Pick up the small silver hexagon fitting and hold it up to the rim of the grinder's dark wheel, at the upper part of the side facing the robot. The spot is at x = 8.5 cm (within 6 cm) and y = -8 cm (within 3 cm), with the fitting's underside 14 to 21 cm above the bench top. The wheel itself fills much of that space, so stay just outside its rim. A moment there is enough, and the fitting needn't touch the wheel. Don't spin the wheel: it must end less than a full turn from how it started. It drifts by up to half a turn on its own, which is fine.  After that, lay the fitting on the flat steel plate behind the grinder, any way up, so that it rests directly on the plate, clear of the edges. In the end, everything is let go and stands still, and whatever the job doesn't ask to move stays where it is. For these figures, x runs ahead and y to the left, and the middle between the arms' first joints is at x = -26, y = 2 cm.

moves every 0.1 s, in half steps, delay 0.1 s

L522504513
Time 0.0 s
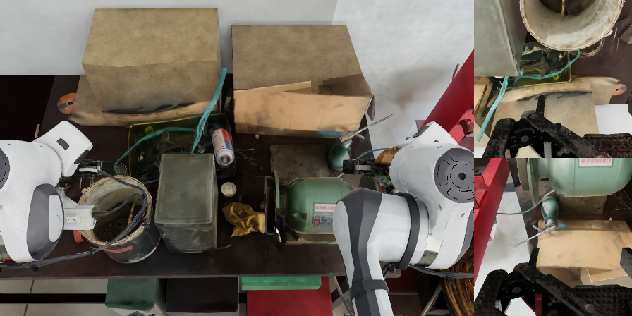C561 R571691350500587549400498503088e551647200 L418692351500588547400501499087e426647201

L547506527496500501500
L577512545494500501500
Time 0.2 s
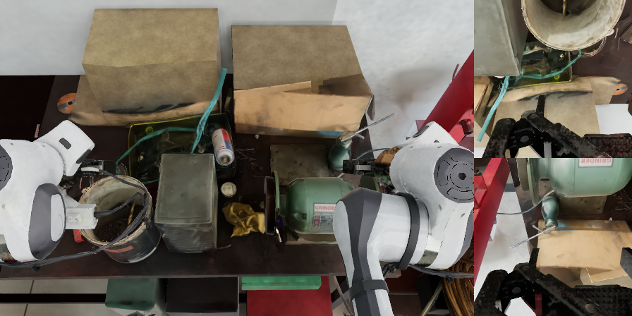C561 R571691350500587549400498503088e551647200 L420693352500589546400501499087e426645203

L585510554492500501500
L597510560494500501500
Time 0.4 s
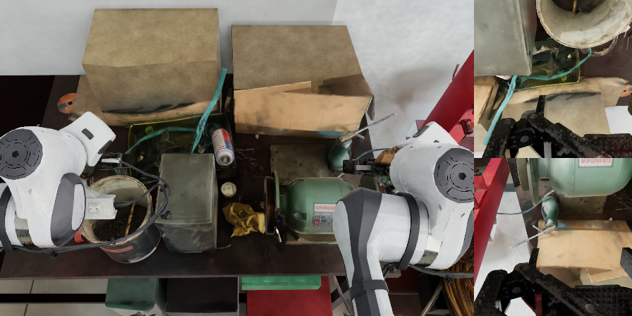C561 R571691350500587549400498503088e551647200 L428694357500590544400500500087e425640208

L603512561494500501500
L606514563492500501493
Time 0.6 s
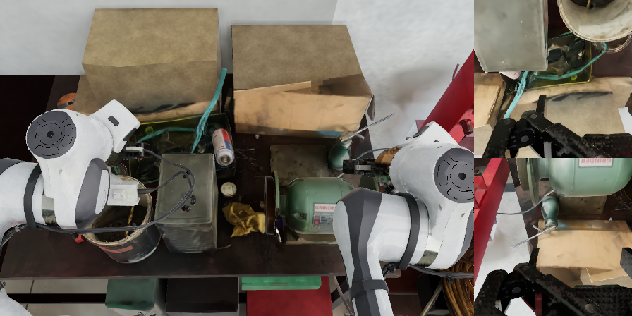C561 R571691350500587549400498503088e551647200 L439696363500591542400500500087e426634216

L602514563492500501493
L602510565492500501487
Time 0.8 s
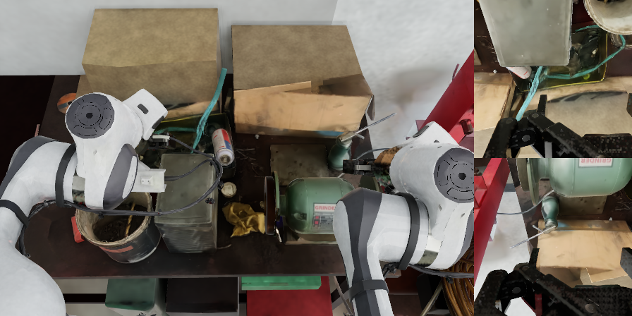C561 R571691350500587549400498503088e551647200 L449698369499592539400499500083e428628226

L607510561492500501492
L604516563492500501487
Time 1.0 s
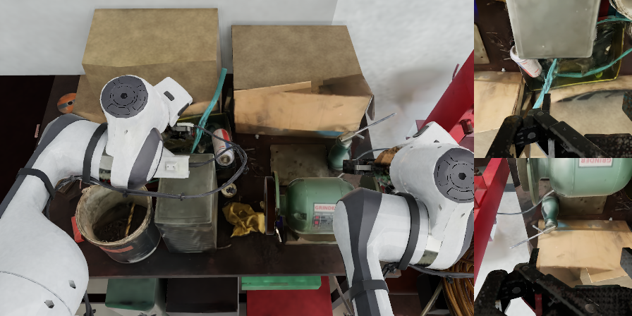C561 R571691350500587549400498503088e551647200 L460699375499593537400499500075e430624237

L602520563492500501493
L598528562492500503487
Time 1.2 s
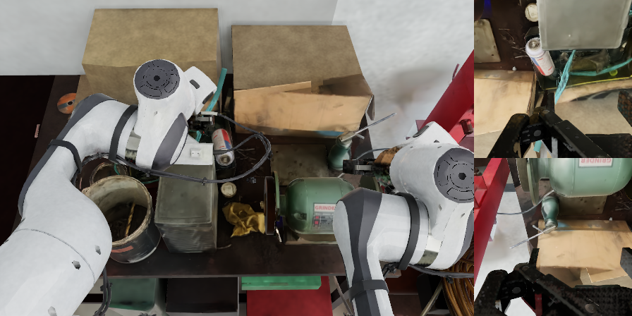C561 R571691350500587549400498503088e551647200 L471701381499594534400499501068e433621248

L596532562492500503492
L593546559492500503487
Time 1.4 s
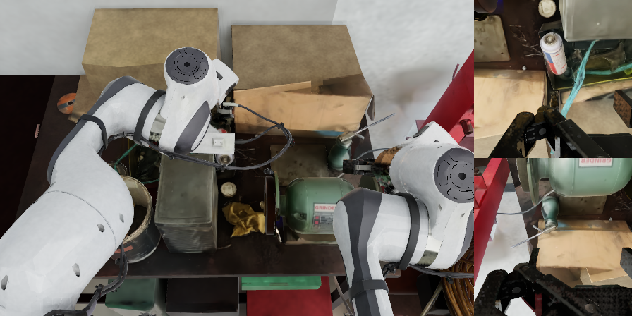C561 R571691350500587549400498503088e551647200 L482704387499595531400498501060e436620259

L589554559494500503492
L581568556494500503487
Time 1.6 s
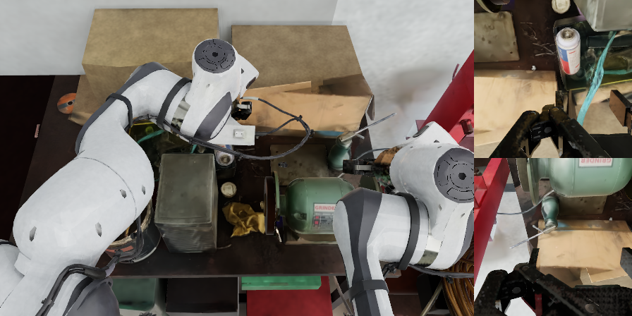C561 R571691350500587549400498503088e551647200 L491710393498596528400498502052e439621271

L577574553494500501492
L566588549496500501487
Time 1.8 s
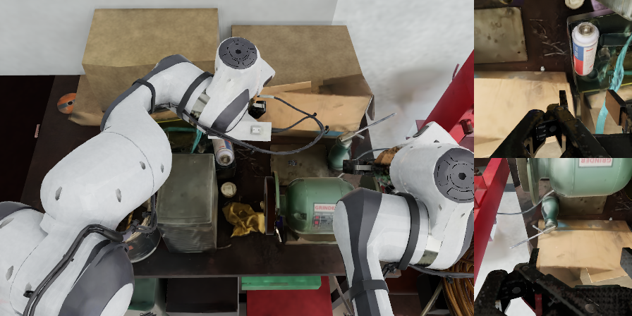C561 R571691350500587549400498503088e551647200 L500717398497597525400497502044e442623283

L558594546498500500492
L547604539500500500492
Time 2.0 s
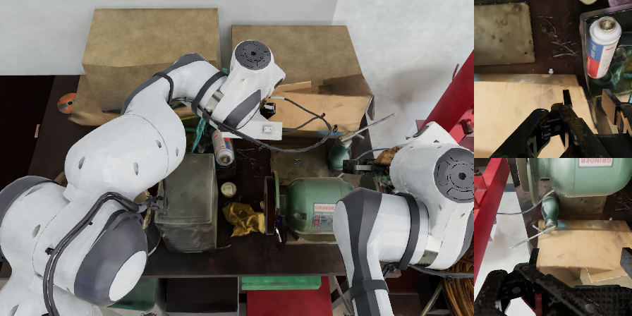C561 R571691350500587549400498503088e551647200 L506727403497597524400497502036e444627293

L538606535
L526604528
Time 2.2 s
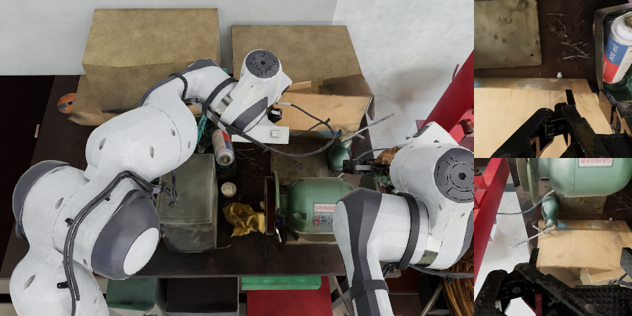C561 R571691350500587549400498503088e551647200 L511738407497597523400497502032e447632302

L521598523
L512582518
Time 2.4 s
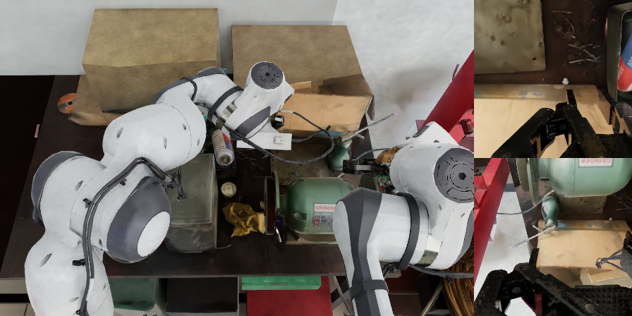C561 R571691350500587549400498503088e551647200 L513749409497597523400497502031e449637308

L508570515
L505550511
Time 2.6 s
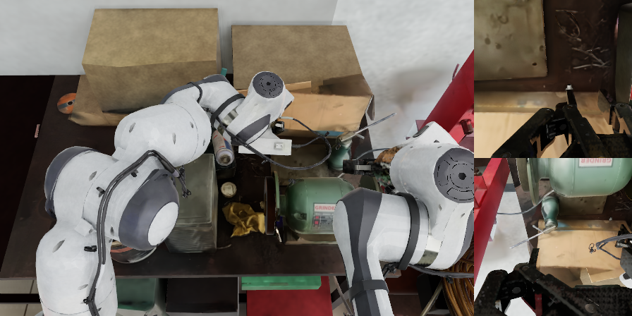C561 R571691350500587549400498503088e551647200 L514758410497597523400497502031e451640312

L503540506
L501518504
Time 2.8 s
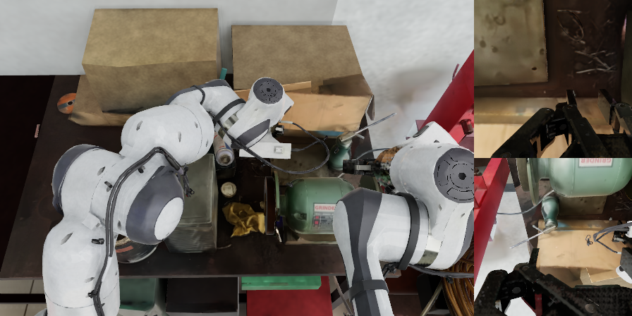C561 R571691350500587549400498503088e551647200 L514763411497597523400497502031e452643315

L504506503
L504496503
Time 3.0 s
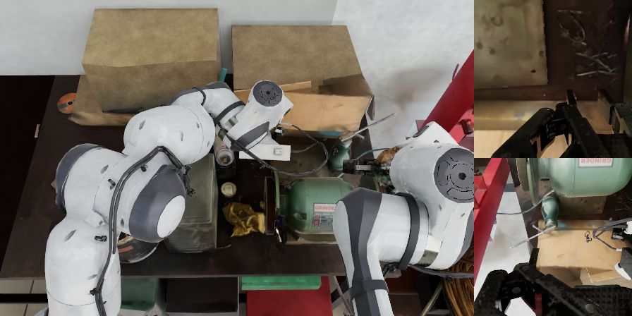C561 R571691350500587549400498503088e551647200 L514765411497597523400497502031e453644316

hold
hold
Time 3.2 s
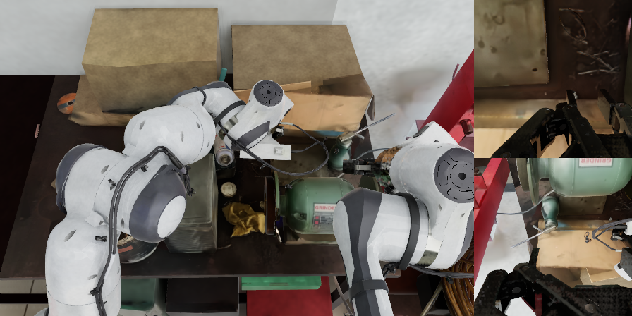C561 R571691350500587549400498503088e551647200 L515765412498597524400497502031e453644316

hold
hold
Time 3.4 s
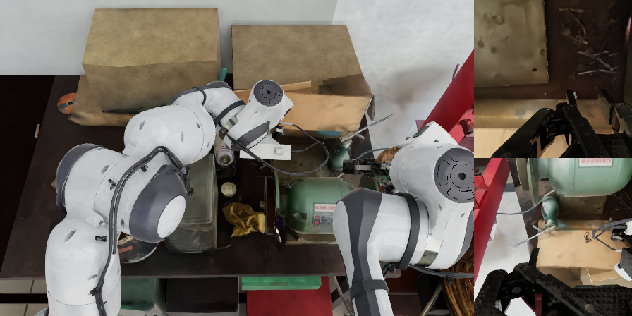C561 R571691350500587549400498503088e551647200 L515765412497597524400497502031e453644315

hold
hold
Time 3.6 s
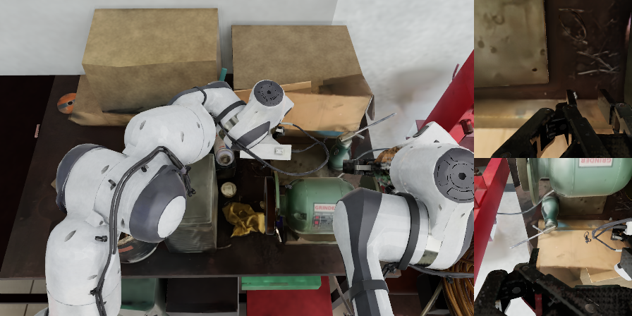C561 R571691350500587549400498503088e551647200 L515765412497597524400497502031e453644315

hold
L500518502
L501534504
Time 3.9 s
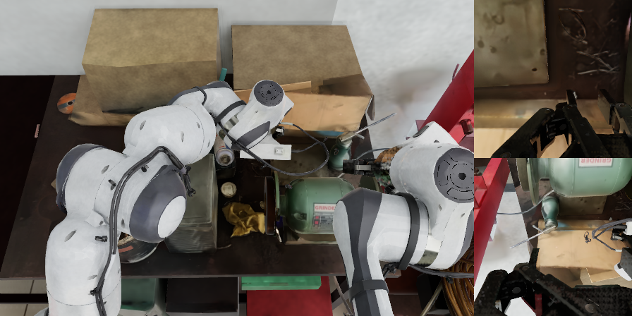C561 R571691350500587549400498503088e551647200 L515765412497597524400496502031e453644316

L505550511504500501500
L506550517
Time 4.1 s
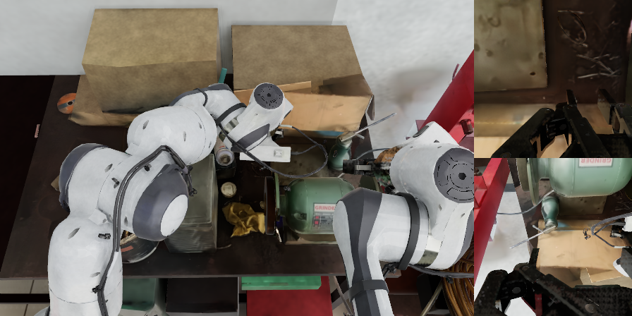C561 R571691350500587549400498503088e551647200 L514769412497597524400496502031e454646317

L503542521506502501500
L503536523506504501500
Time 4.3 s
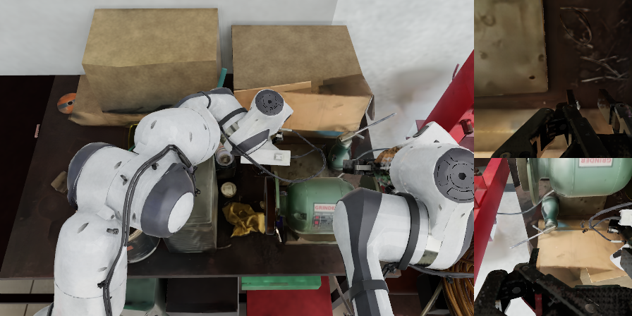C561 R571691350500587549400498503088e551647200 L515774413496597525400495502031e456649319

L500528526508504501500
L503524525510502501500
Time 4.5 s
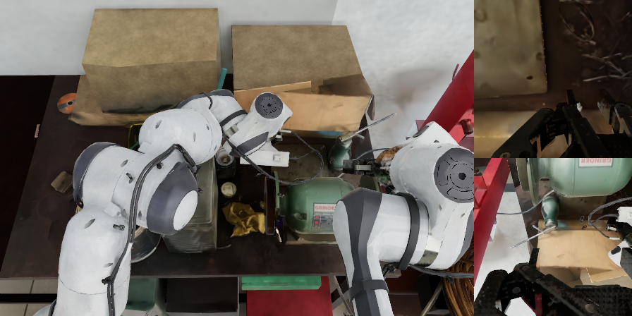C561 R571691350500587549400498503088e551647200 L515776415496596527400495503031e457650320

L503518525512500500500
L503520523512500500500
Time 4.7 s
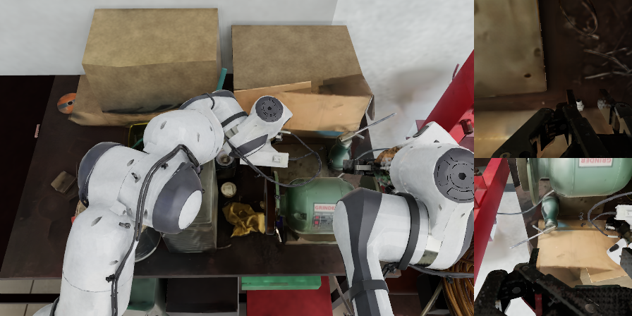C561 R571691350500587549400498503088e551647200 L515779418496595531400494504031e458653322

L502514512506500501500
L500510514506500501500
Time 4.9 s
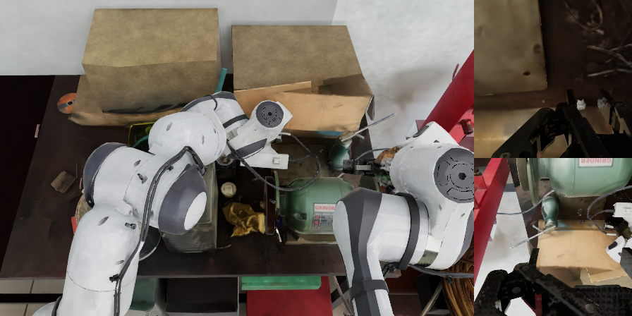C561 R571691350500587549400498503088e551647200 L515781420495594535400494504031e460654322

L502508514508500501500
L500512512508498501500
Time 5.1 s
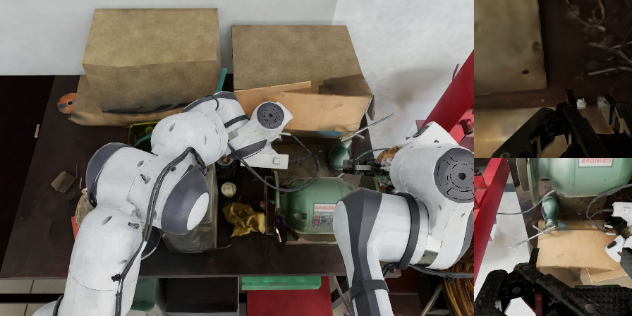C561 R571691350500587549400498503088e551647200 L515781421495593536400493503031e461655322

L503514510508498499500
L500508514510500499500
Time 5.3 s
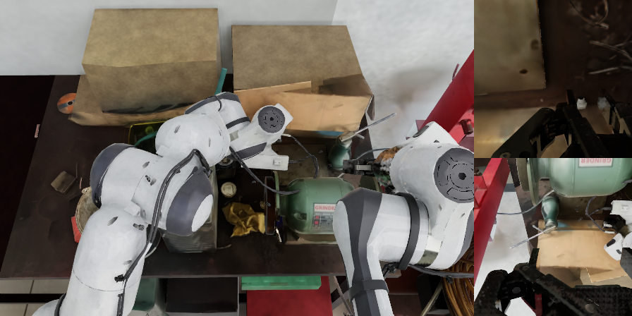C561 R571691350500587549400498503088e551647200 L515783422494592539400493502031e462656322

L498508512510500501500
L501512506510498501500
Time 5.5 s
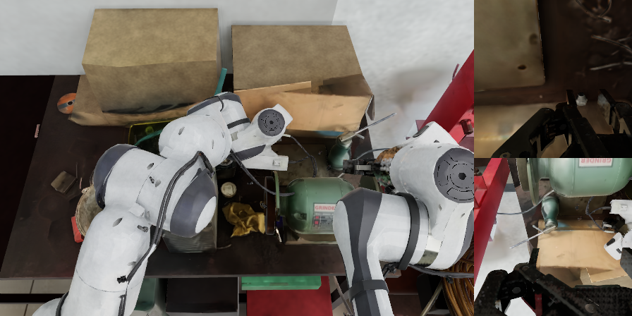C561 R571691350500587549400498503088e551647200 L515783424494590542400492502031e464657322

L503508508510498499500
L501504508508500499500
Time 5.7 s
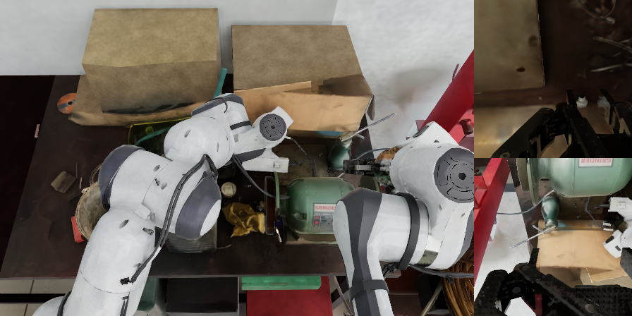C561 R571691350500587549400498503088e551647200 L515784424493589545400492501031e466657321

L499504504
hold
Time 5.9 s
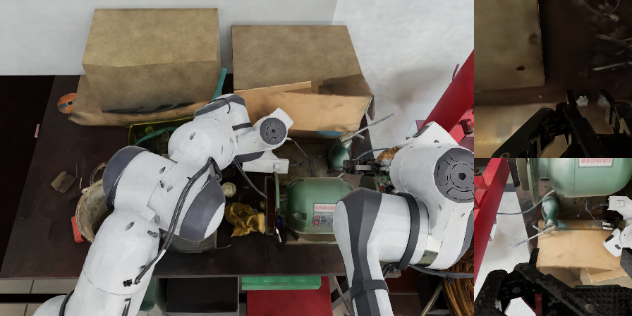C561 R571691350500587549400498503088e551647200 L515784425493588547400492501031e467658321

hold
hold
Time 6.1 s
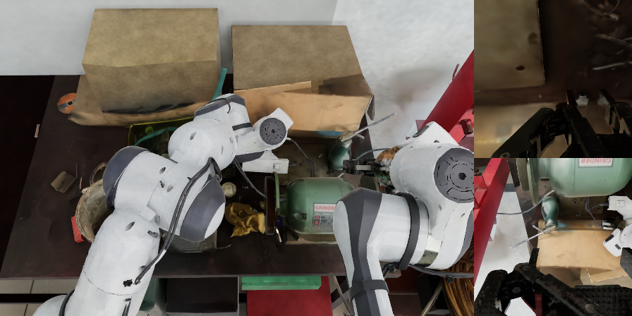C561 R571691350500587549400498503088e551647200 L515784425493588547400492501031e467658321

hold
hold
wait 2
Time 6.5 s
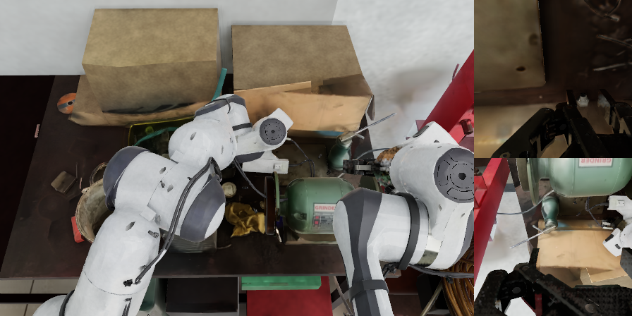C561 R571691350500587549400498503088e551647200 L515785425493588547400492501031e467658321

hold
L499504508506496499500
L498508514514494500500
L500510516518496500500
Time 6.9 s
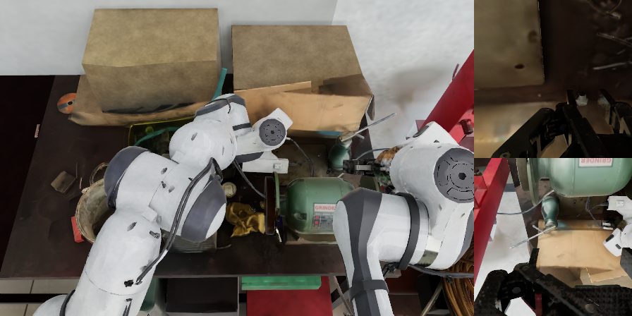C561 R571691350500587549400498503088e551647200 L515785425493587548400492500031e468658321

L504508513516496500500
L498502512510496499500
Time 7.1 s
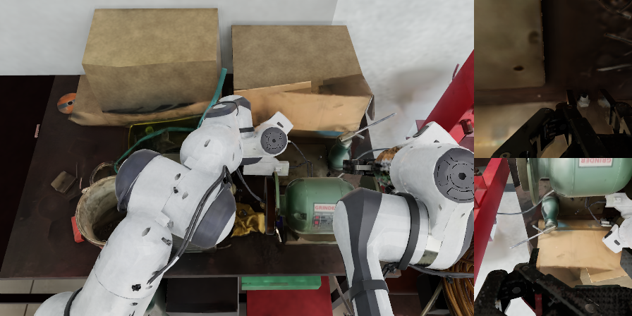C561 R571691350500587549400498503088e551647200 L515786427492583555400492497031e473661319

L496502514508496499500
L498502514510498499500
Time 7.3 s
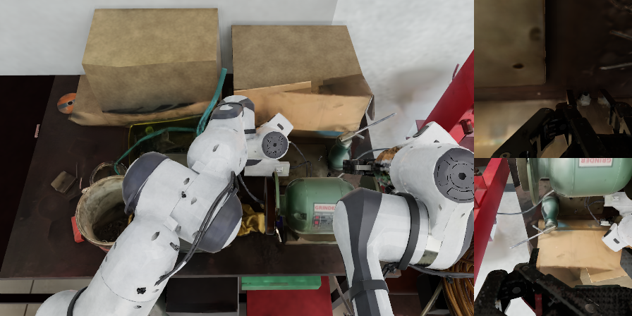C561 R571691350500587549400498503088e551647200 L515786428491581557400493495031e475662318

L500502512510498499500
L503504508508498499500
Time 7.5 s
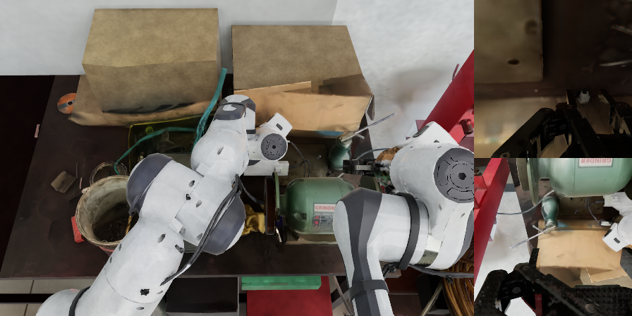C561 R571691350500587549400498503088e551647200 L514787430491579560400493494031e477663318

L499500506504498501469
L499500506502500500469
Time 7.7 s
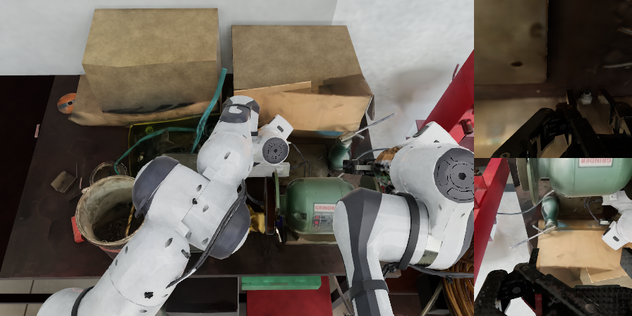C561 R571691350500587549400498503088e551647200 L515787430491578562400493494029e479664317

L497500506502500500472
L495500505500500500483
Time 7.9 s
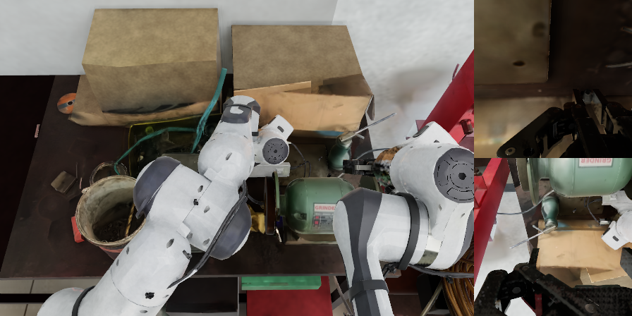C561 R571691350500587549400498503088e551647200 L515787430491578562400494494016e479665317

L495500503500498500484
L495500503500498500484
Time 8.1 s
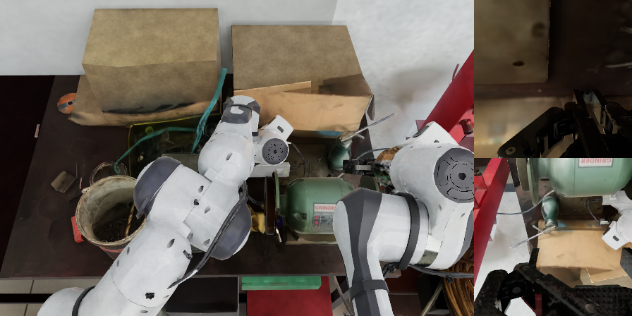C561 R571691350500587549400498503088e551647200 L515787430491578562400494494016e479665317

L495500503500500500484
L495500503
L495500503
